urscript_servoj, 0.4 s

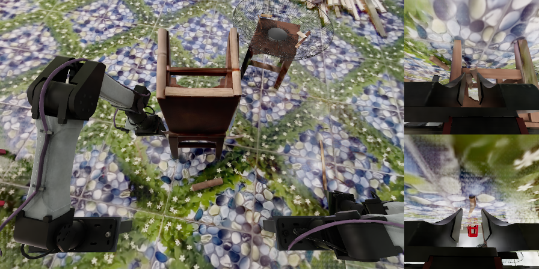R joints -81 173 72 15 -17 105, 131 -612 35, 30 -2 -95, 10 100 1, 45. L joints -11 154 84 -20 13 -100, 379 160 154, -4 -22 -98, 100 -3 -4, 26. Camera 45 -2 899, 40 -2 -92, 0 -100 2
servoj([-1.4120, 3.0265, 1.2579, 0.2650, -0.2987, 1.8349]) # right
rq_move(124) # right
servoj([-0.1958, 2.6921, 1.4602, -0.3416, 0.2211, -1.7447]) # left
rq_move(179) # left

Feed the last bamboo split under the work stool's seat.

servoj([-1.4051, 3.1099, 1.3329, 0.2772, -0.2983, 1.8505]) # right
rq_move(121) # right
servoj([-0.0706, 2.4544, 1.3409, -0.4627, 0.2528, -1.5858]) # left
rq_move(156) # left
